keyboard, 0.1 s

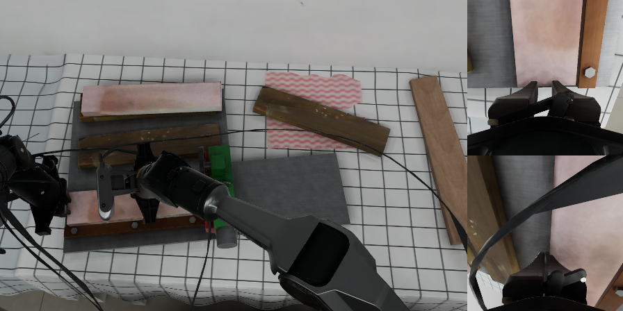R -203 827 336, -40 86 31, 9 37 -92, 0. L -342 832 292, 8 100 -1, 8 -2 -100, 16. Camera 876, -2 90 43, 100 2 0

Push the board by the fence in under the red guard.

R> d10 w1 e1 l2 L> d11 w1 x1
